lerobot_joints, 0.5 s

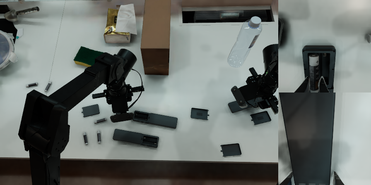R joints -6 118 82 -55 1 -113, 376 -339 13, -2 0 -100, 95 31 -2, 44. L joints -26 119 90 -59 -2 145, 360 127 30, -1 1 -100, -16 99 1, 9. Camera -1 4 864, 43 7 -90, 3 -100 -6
{"right_j1.pos": -5.8, "right_j2.pos": 118.4, "right_j3.pos": 82.0, "right_j4.pos": -54.9, "right_j5.pos": 0.9, "right_j6.pos": -113.2, "right_grip.pos": 52, "left_j1.pos": -26.1, "left_j2.pos": 119.2, "left_j3.pos": 90.4, "left_j4.pos": -59.2, "left_j5.pos": -1.7, "left_j6.pos": 144.8, "left_grip.pos": 11}

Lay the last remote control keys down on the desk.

{"right_j1.pos": -5.7, "right_j2.pos": 115.9, "right_j3.pos": 86.1, "right_j4.pos": -62.1, "right_j5.pos": -0.9, "right_j6.pos": -112.8, "right_grip.pos": 32, "left_j1.pos": -26.7, "left_j2.pos": 117.9, "left_j3.pos": 88.3, "left_j4.pos": -58.5, "left_j5.pos": -1.3, "left_j6.pos": 144.2, "left_grip.pos": 28}
